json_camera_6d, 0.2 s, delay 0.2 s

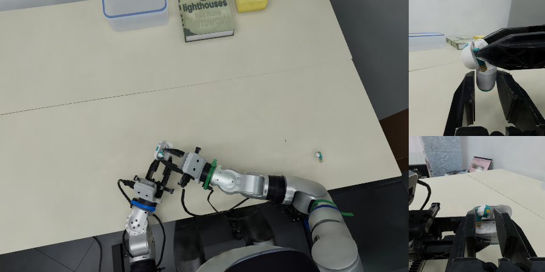R -102 49 659, -92 -34 19, 38 -90 20, 18. L -103 60 689, 35 -92 20, 94 33 -11, 21. Camera 762, 1 -27 -96
{"right": {"position": [-0.102, 0.049, 0.659], "rotation": [-0.107, -0.261, -0.959, 0.376, -0.904, 0.204], "gripper": 0.018}, "left": {"position": [-0.103, 0.060, 0.689], "rotation": [-0.032, -0.229, -0.973, 0.937, 0.332, -0.108], "gripper": 0.021}}

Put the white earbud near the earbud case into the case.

{"right": {"position": [-0.101, 0.052, 0.663], "rotation": [-0.113, -0.259, -0.959, 0.374, -0.905, 0.200], "gripper": 0.012}, "left": {"position": [-0.103, 0.060, 0.689], "rotation": [-0.031, -0.228, -0.973, 0.937, 0.332, -0.108], "gripper": 0.000}}
